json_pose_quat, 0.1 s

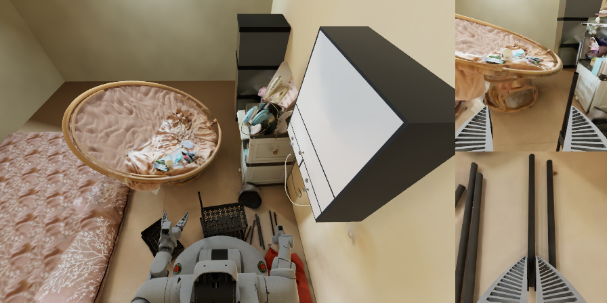R 417 -422 21, 34 1 -94, 2 -100 0, 10. L 402 253 551, 92 0 -39, 0 -100 0, 119. Camera -63 -28 1652, 65 -1 -76, -1 -100 1
{"right": {"position": [0.417, -0.422, 0.021], "rotation": [0.003, -0.985, -0.007, -0.174], "gripper": 0.010}, "left": {"position": [0.402, 0.253, 0.551], "rotation": [0.000, 0.834, 0.001, 0.552], "gripper": 0.119}}

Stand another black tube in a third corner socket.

{"right": {"position": [0.417, -0.423, 0.022], "rotation": [0.002, -0.985, -0.008, -0.175], "gripper": 0.000}}
